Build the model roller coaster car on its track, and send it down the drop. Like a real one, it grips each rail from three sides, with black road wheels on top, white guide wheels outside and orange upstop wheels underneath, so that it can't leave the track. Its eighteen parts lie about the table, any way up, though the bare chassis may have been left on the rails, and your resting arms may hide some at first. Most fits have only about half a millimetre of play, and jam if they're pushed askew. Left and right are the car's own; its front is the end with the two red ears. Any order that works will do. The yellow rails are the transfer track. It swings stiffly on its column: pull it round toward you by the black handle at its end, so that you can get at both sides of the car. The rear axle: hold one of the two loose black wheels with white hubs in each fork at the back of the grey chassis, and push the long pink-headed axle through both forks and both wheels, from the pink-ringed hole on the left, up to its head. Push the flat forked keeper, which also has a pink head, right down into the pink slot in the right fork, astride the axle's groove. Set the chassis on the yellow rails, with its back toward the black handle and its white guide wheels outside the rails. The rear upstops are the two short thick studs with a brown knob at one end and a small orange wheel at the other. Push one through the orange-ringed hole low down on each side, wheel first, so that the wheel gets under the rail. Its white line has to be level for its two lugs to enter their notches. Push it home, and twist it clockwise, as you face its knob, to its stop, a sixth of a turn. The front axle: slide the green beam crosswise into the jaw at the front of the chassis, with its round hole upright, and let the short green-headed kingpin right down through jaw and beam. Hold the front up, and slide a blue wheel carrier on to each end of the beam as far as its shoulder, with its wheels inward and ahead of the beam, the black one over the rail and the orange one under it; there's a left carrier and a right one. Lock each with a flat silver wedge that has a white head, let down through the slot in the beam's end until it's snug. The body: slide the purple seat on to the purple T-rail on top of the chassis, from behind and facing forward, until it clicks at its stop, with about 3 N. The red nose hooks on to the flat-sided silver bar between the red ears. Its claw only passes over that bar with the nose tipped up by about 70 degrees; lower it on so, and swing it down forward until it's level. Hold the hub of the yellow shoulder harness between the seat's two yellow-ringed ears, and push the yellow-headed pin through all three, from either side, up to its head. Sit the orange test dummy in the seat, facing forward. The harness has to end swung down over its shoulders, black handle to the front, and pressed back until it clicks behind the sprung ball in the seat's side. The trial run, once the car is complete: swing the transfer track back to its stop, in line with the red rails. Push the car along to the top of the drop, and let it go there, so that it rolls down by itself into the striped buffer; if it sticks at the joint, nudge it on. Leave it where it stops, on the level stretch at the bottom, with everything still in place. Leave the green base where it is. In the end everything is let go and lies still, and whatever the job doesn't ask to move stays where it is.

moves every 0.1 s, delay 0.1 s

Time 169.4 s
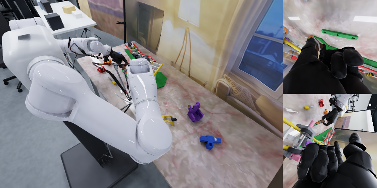C548 R492613422443487581451426454038e506594289 L464662463554548431553544572022e346609445

R478501517496489485500 L505502474486489496490
R478504517496489485500 L504503473485490497490
R477508517496489485500 L505502473485490496490
R477516516495489485500e504499529 L505502474486489496490
R477521516495488485500e503499530 L504502473485489497490
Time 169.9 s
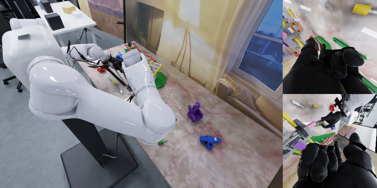C548 R481617430427512568442437448038e510593302 L467664449570525433542560568022e345617436

R479526515496490488500 L503501477487491497490
R483528513496492489500 L503501481489492497490
R485527510496493491500 L503501484491493497490
R490516506498496495500 L502500490495496498490
R492513505499496496500 L501500493496497499490
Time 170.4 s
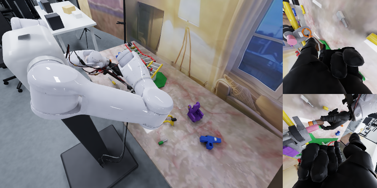C548 R473629436422531555438445443038e510592314 L469665439580509441536571560022e344624425

R493513506499496495500 L501499493495496499490
R492514505499496495500 L501500492495496499490
R493511504499497496500 L501500494496497499490
R494509503499498497500 L500499496497498499490
R496507503499498497500 L500499497498498499490
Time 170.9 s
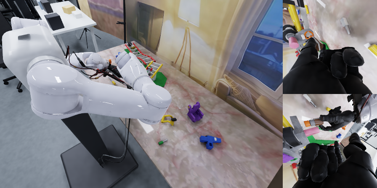C548 R469636439422538550438449441038e510593319 L469665435583504444534575556022e344626420

R497507503499498498500 L500499498498498499490
R496506503499498498500 L501500497498498500490
R495506503500498498500 L501500497498498500490
R496505503500498498500 L501499496
R498503502 L500499497
